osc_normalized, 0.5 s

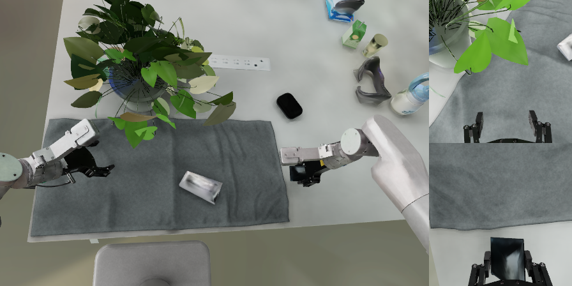R 364 -435 72, 1 12 -99, 100 -2 1, 50. L 407 137 105, 42 -57 -71, -84 -54 -6, 70. Camera 147 -1 860, 36 -20 -91, -7 -98 19

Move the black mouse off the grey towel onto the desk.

[-0.110, -0.267, -0.090, 0.010, 0.001, -0.417, 0.78, -0.055, -0.226, -0.024, 0.044, 0.016, -0.220, -1.00]
